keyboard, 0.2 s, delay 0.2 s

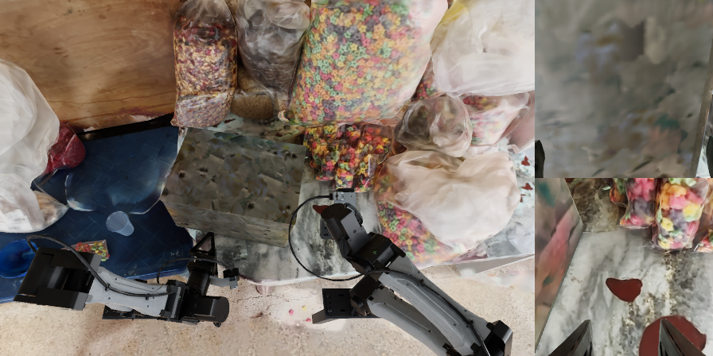R 201 796 318, -2 68 73, 100 -1 3, 42. L -138 847 238, 21 16 96, -6 99 -15, 98. Camera 943, 2 88 47, 100 -2 0

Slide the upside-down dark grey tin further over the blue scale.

esc
